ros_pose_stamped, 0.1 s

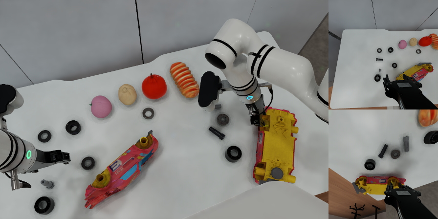R 342 -305 84, -20 -46 -86, 87 -49 6, 28. L 333 252 188, 18 0 -98, 1 -100 0, 62. Camera 122 48 748, 43 -12 -89, -28 -96 0
right_pose: {position: {x: 0.3417, y: -0.3054, z: 0.0835}, orientation: {x: 0.837, y: 0.480, z: -0.209, w: 0.157}}
right_gripper: {position: 0.0282}
left_pose: {position: {x: 0.3333, y: 0.2524, z: 0.1876}, orientation: {x: -0.996, y: -0.003, z: -0.088, w: 0.001}}
left_gripper: {position: 0.0620}

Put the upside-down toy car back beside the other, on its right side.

right_pose: {position: {x: 0.3399, y: -0.3076, z: 0.0729}, orientation: {x: 0.838, y: 0.479, z: -0.210, w: 0.156}}
right_gripper: {position: 0.0279}
left_pose: {position: {x: 0.3332, y: 0.2523, z: 0.1874}, orientation: {x: -0.996, y: -0.004, z: -0.088, w: 0.001}}
